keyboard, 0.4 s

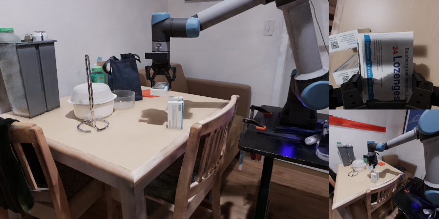R -15 277 1072, 0 100 0, -97 0 23, 60. Camera 446, 0 34 94, 100 0 0

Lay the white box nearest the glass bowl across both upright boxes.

> d39 r17 s19 q6 x1
